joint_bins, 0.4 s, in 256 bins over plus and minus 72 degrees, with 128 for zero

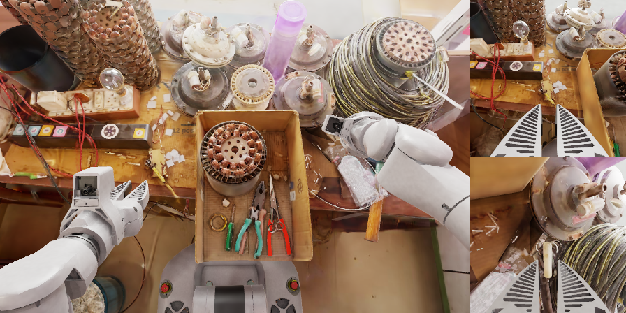R joints 39 -21 -153 -64 72 -28 20, 741 -330 79, 45 -16 -88, 83 -29 48, 32. L joints -69 47 153 -126 -151 4 43, 566 203 183, 53 0 -85, 1 -100 0, 26. Camera 442 -5 792, 30 -2 -95, -2 -100 1

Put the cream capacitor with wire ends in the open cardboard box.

118 131 129 142 127 132 130 71 128 128 128 128 128 128 128 61
